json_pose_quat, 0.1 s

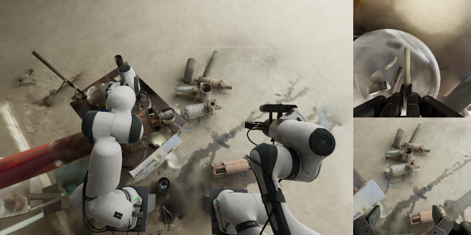R 351 -368 410, 50 0 -86, -1 -100 -1, 89. L 684 302 49, 1 -2 -100, 100 -2 1, 8. Camera 55 -12 1121, 41 2 -91, 2 -100 -2
{"right": {"position": [0.351, -0.368, 0.410], "rotation": [0.004, -0.965, 0.005, -0.261], "gripper": 0.089}, "left": {"position": [0.684, 0.302, 0.049], "rotation": [0.010, 0.714, 0.700, -0.001], "gripper": 0.008}}

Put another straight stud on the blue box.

{"left": {"position": [0.677, 0.304, 0.054], "rotation": [0.000, 0.714, 0.701, -0.002], "gripper": 0.000}}
